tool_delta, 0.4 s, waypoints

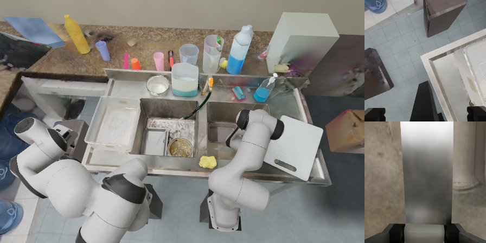R 473 1418 564, 6 100 -3, 6 2 100, 37. L -554 882 332, 0 100 0, 43 0 90, 78. Camera 1195, 0 87 50, 100 0 0

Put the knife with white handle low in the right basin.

R499504529497499500493 L500500500500500500500
